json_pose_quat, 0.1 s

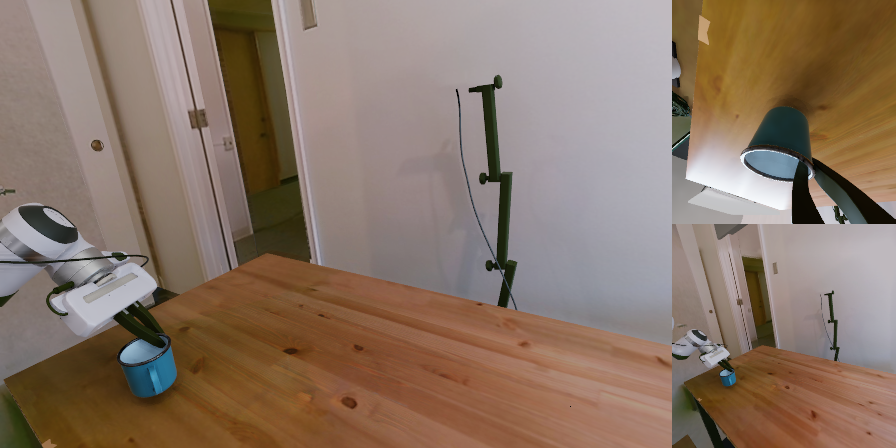R 449 194 84, 25 -59 -77, 84 52 -14, 9. Camera 175 -484 475, 75 59 -31, 58 -80 -13
{"arm": {"position": [0.449, 0.194, 0.084], "rotation": [0.262, 0.437, 0.832, -0.219], "gripper": 0.009}}

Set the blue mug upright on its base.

{"arm": {"position": [0.449, 0.194, 0.076], "rotation": [0.267, 0.432, 0.829, -0.233], "gripper": 0.000}}
